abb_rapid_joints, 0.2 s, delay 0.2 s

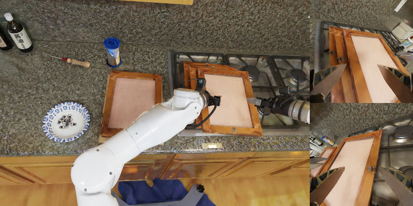R joints 39 -17 -49 -77 114 40 20, 580 -364 141, 65 45 -62, 20 -88 -43, 85. L joints -1 -70 -4 -79 -133 32 35, 606 -155 134, 51 -57 -64, -45 -81 37, 85. Camera 151 199 878, 50 -14 -86, -10 -99 11
T_ROB_R: MoveAbsJ [39.3,-17.5,-48.8,-77.4,114.1,39.9,20.4], vmax, fine, tool0;
T_ROB_R: g_MoveTo 85.3;
T_ROB_L: MoveAbsJ [-1.1,-70.0,-3.6,-78.7,-132.5,31.5,35.0], vmax, fine, tool0;
T_ROB_L: g_MoveTo 84.6;

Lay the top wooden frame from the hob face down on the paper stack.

T_ROB_R: MoveAbsJ [37.8,-17.8,-48.9,-80.2,116.3,37.7,17.1], vmax, fine, tool0;
T_ROB_R: g_MoveTo 84.6;
T_ROB_L: MoveAbsJ [0.3,-71.8,-3.0,-78.8,-131.8,29.5,35.6], vmax, fine, tool0;
T_ROB_L: g_MoveTo 85.4;
